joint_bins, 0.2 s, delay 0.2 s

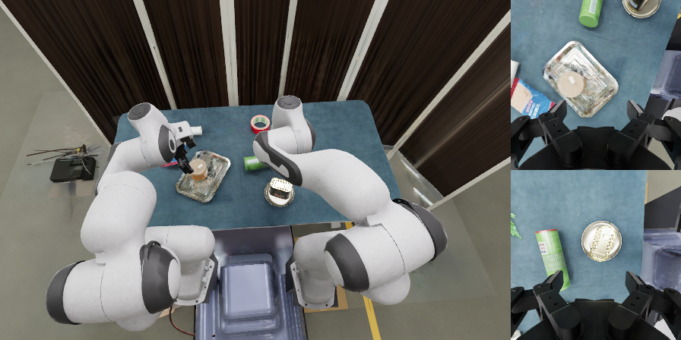R joints 8 -25 16 -149 7 123 61, 356 -90 255, -2 -2 -100, -100 -5 2, 85. L joints 4 -41 6 -161 -10 123 34, 334 265 266, 9 -20 -98, -91 -42 1, 85. Camera -185 11 1161, 48 -1 -88, 3 -100 2

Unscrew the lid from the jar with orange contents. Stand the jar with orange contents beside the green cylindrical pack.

129 141 136 137 125 134 138 255 128 127 136 119 118 142 131 255
